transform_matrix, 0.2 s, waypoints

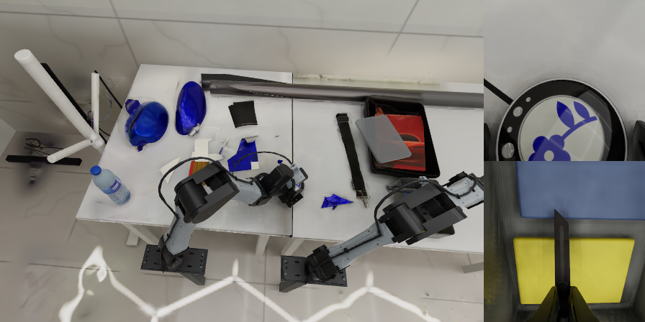R 196 -592 52, 3 -4 -100, 4 -100 4, 9. L 298 -165 16, 46 -60 -65, -82 -57 -5, 97. Camera -137 0 931, 50 3 -87, 8 -100 0
right matrix: 0.999 0.040 0.032 0.196 0.041 -0.998 -0.039 -0.592 0.030 0.040 -0.999 0.052; gripper: 0.009
left matrix: 0.345 -0.818 0.461 0.298 -0.553 -0.574 -0.604 -0.165 0.758 -0.047 -0.650 0.016; gripper: 0.097

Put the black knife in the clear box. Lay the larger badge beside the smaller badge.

right matrix: 0.999 0.040 0.032 0.199 0.041 -0.998 -0.039 -0.591 0.030 0.040 -0.999 0.052; gripper: 0.000
left matrix: 0.341 -0.819 0.460 0.299 -0.551 -0.571 -0.609 -0.165 0.762 -0.046 -0.646 0.031; gripper: 0.098
